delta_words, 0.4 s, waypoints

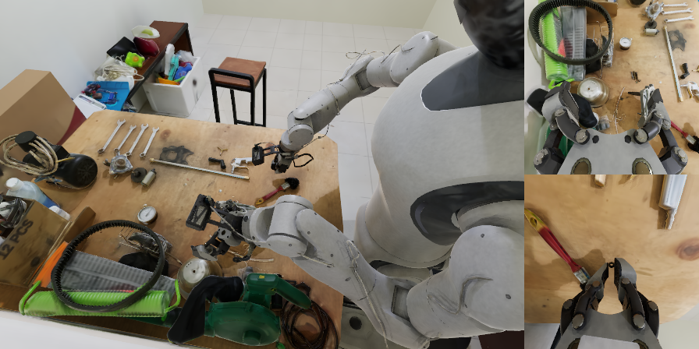R 61 778 561, -24 97 -1, -2 1 100, 9. L -141 584 241, -80 56 20, 24 -1 97, 120. Camera 812, 0 82 57, 100 0 0

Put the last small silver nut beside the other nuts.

R left 2 up 15 away 2 tipleft 1 close 9 L right 0 open 1
